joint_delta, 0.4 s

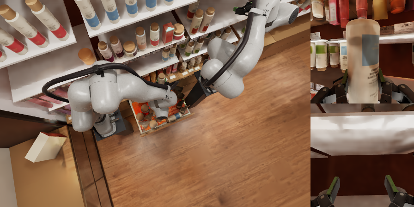R joints -55 -75 -17 -173 41 122 102, 246 -680 393, 85 0 -53, -1 100 -1, 91. L joints -101 27 -3 -131 92 110 24, 88 -67 91, 87 -37 -33, 39 92 -2, 57. Camera -318 148 1120, 23 -9 -97, -38 -92 -1

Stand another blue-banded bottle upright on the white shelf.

L513434557382687506441461
